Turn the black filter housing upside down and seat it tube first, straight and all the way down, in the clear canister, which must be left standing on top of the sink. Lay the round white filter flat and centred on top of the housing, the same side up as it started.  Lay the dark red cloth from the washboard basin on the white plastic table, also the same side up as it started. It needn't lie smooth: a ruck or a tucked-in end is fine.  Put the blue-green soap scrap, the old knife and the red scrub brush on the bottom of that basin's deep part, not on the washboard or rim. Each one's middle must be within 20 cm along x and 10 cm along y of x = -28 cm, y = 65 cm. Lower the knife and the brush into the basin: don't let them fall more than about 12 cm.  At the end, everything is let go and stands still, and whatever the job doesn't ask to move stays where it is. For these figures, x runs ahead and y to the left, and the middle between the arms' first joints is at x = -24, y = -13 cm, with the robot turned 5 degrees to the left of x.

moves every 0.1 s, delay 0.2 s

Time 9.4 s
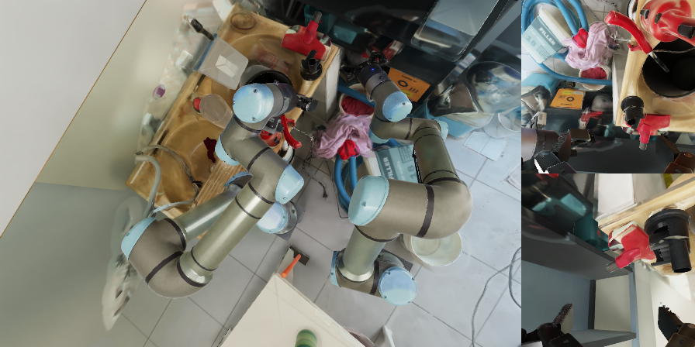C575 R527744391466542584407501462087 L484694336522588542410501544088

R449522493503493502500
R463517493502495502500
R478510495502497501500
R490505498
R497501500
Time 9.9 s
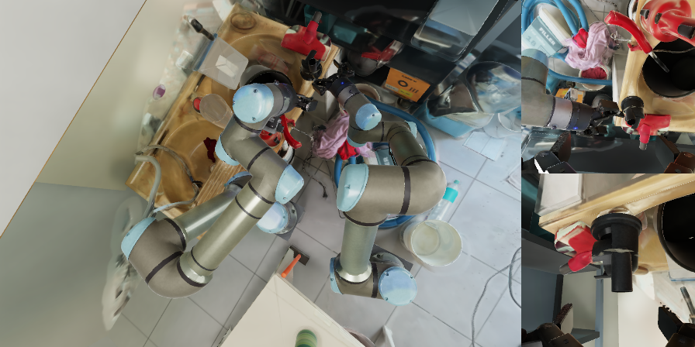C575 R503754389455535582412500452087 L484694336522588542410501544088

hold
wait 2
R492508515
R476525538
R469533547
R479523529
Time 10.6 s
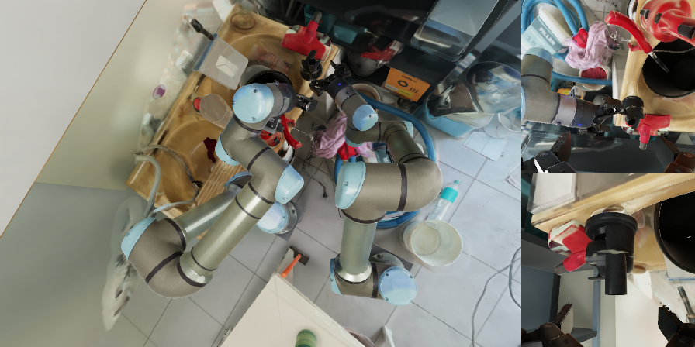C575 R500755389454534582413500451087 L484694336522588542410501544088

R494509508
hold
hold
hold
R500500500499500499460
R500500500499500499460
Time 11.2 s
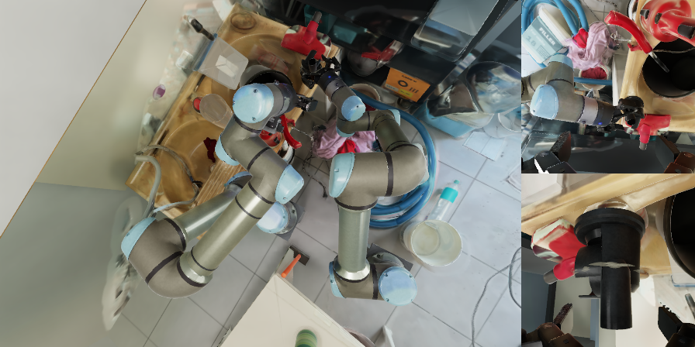C575 R493764401454534582413500451087 L484694336522588542410501544088

R500500500500500499460
R499498500501500500460
R499499500500500500460
R500502500499500500460
R500501500500500500465
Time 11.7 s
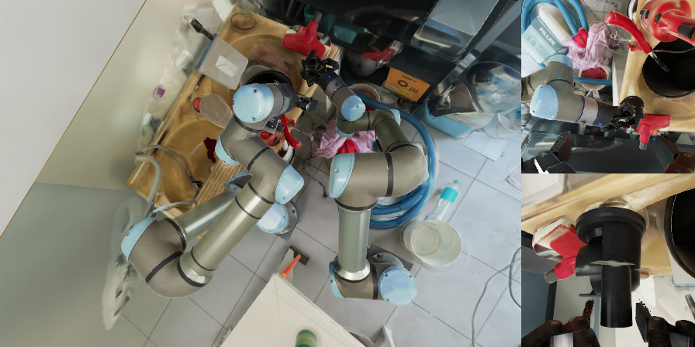C575 R493763401454534582413501451040 L484694336522588542410501544088

R500501500500500500468
R500500500500500500468
R500500500500500500468
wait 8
R500497500499501502490
R498489498496503506490
R497476496493505512490
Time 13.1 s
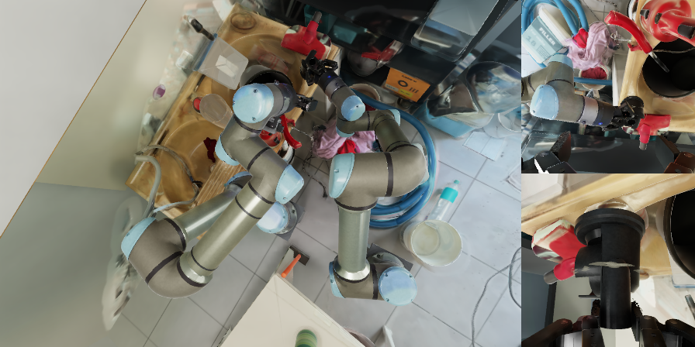C575 R493764401454534582413500451032 L484694336522588542410501544088

R494463494491507517490
R494456493489509521490
R493454490488510522490
R494454489488509522490
R494459489489508520490
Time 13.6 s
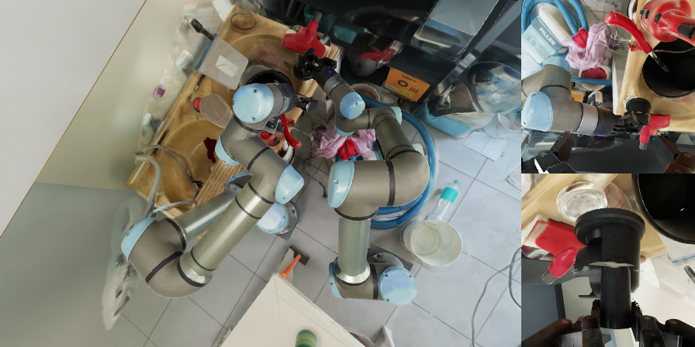C575 R491751399454535582411474462032 L484694336522588542410501544088

R495466491491507517490
R496478493494505511490
R499489496498502505490
R500496499
R500497500
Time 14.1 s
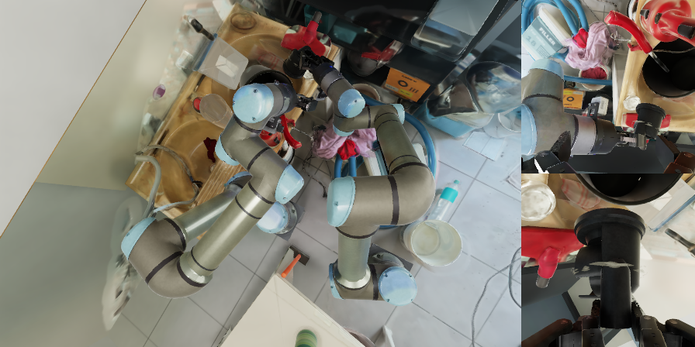C575 R489737395454535582418447477032 L484694336522588542410501544088

R501497500
R501497500
R501497500
R500498500
hold
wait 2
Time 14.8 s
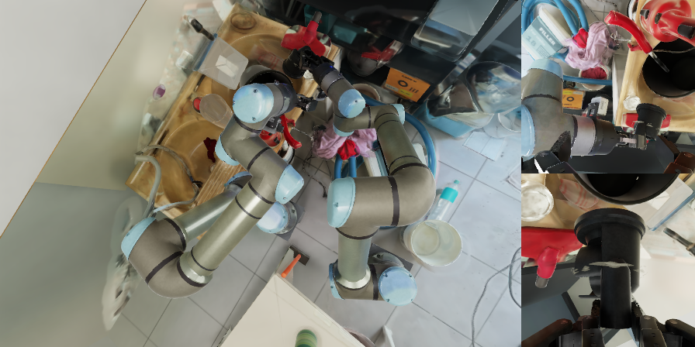C575 R489736395454534582419446477032 L484694336522588542410501544088

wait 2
R499500500499501501490
R499500500498502503490
R497500499497502506490
R497500499497503508490
R495501499497503510490
R495503499495504511490
R494505498494505513490
R493503498494505515490
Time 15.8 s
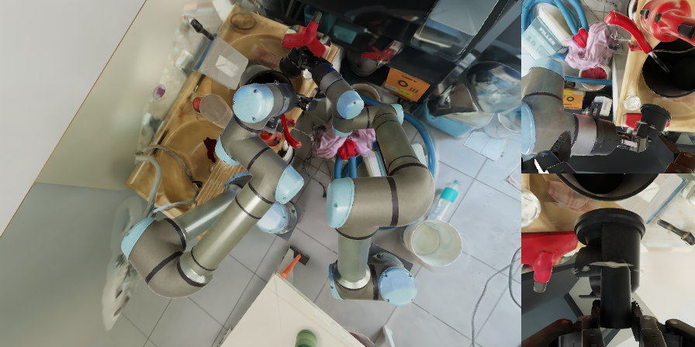C575 R487735394454533583424437483032 L484694336522588542410501544088

R493504497494506516490
R493505497493506518490
R492505497492506519490
R492505497491506520490
R491505496491506521490
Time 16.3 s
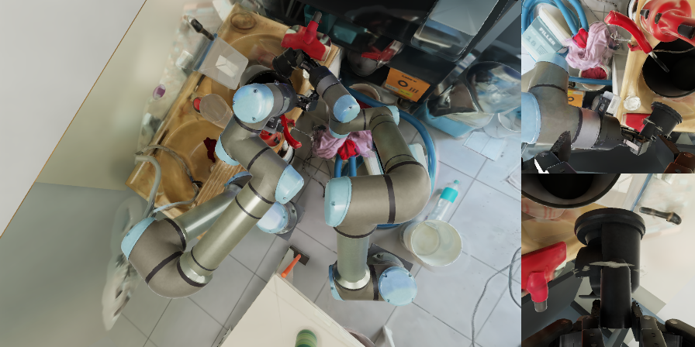C575 R484735393454529584442419495032 L484694336522588542410501544088

R491504495491507522490
R491505495490507523490
R490505495490506524490
R490505495490506525490
R490505495490506525490
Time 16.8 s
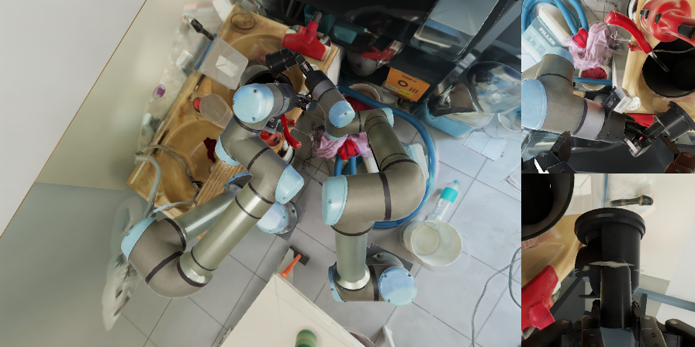C575 R481736392453524585470405510032 L484694336522588542410501544088

R490504494489506525490
R490505494489505526490
R490505493489505526490
R491505493489505526490
R490504493489504526490
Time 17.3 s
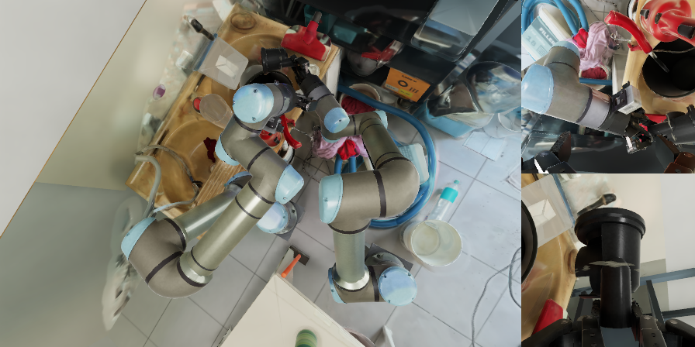C575 R476736389453518586515405528032 L484694336522588542410501544088

R490504493490504526490
R490505493490503526490
R491504493490503525490
R492505493489502525490
R491504492490502524490
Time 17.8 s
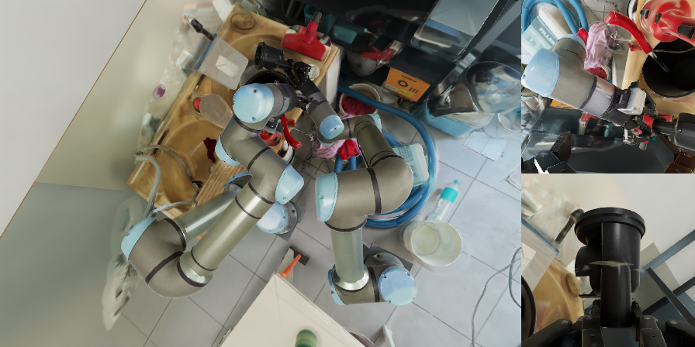C575 R472736386452512587550422538032 L484694336522588542410501544088

R492504492490502523490
R492504492491502522490
R493505493491501521490
R493505493491501520490
R494505494492501518490
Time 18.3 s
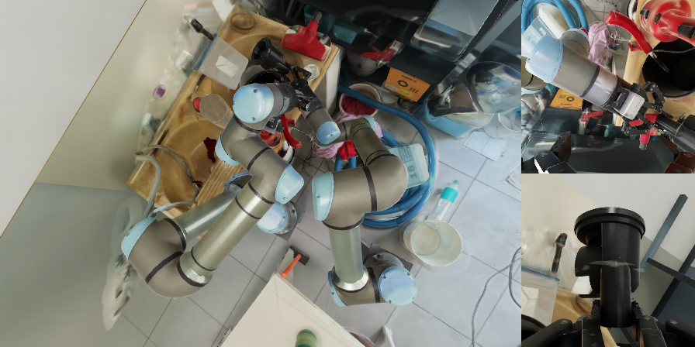C575 R468736383452506587577456546032 L484694336522588542410501544088

R494504494492501517490
R495504494493500516490
R496503495494500514490
R496504495495500512490
R496504496495500510490
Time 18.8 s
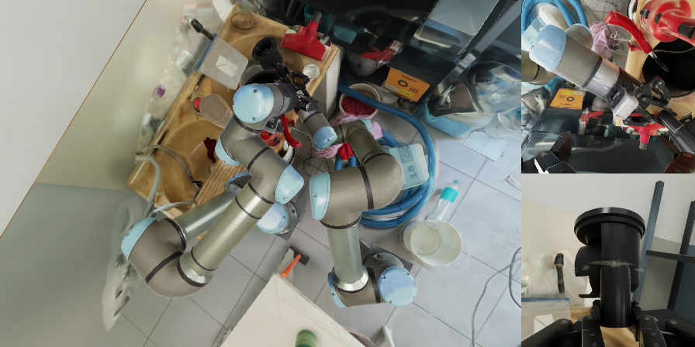C575 R466736380451502587586485548032 L484694336522588542410501544088

R497504497496499508490
R498504498497500505490
R499504499498500503490
R500504500
R500503499
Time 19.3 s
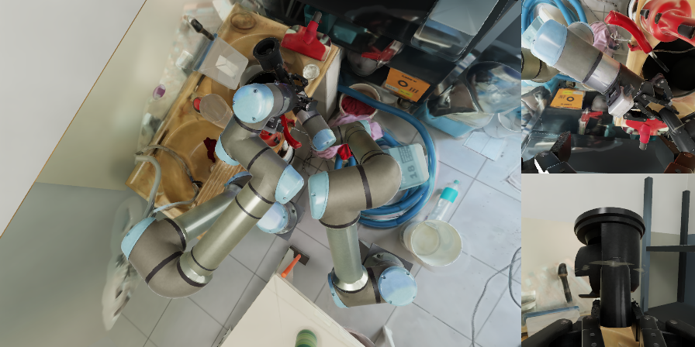C575 R464737379451500587587499549032 L484694336522588542410501544088

R500503500
R500503500
R500502500
hold
hold
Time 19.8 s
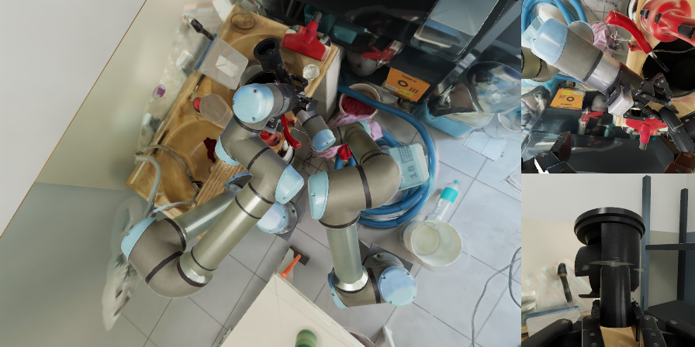C575 R464737378451500587587500549032 L484694336522588542410501544088

L500499501
L499497504499502503500
L498494509497504505500
L497491515495507508500
L495489520494509509500
L494488526492511511500
L491489530491513511500
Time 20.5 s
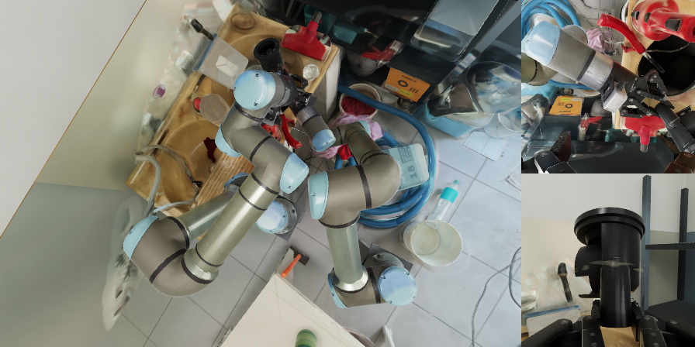C575 R464737378451501587587500549032 L483692340518591537413497549088

L489490535489514511500
L485492538487516510500
L482495542485516508500
L478500544485517506500
L474504546485517503500
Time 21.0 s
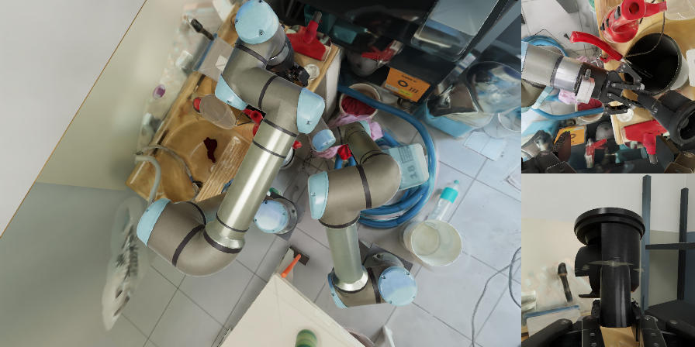C575 R464737378451501587587500549032 L479687355508598519427493568088

L470508545484517501500
L466511543484516498500
L463515540485514497500
L462517537487513495500
L462519533488512493500
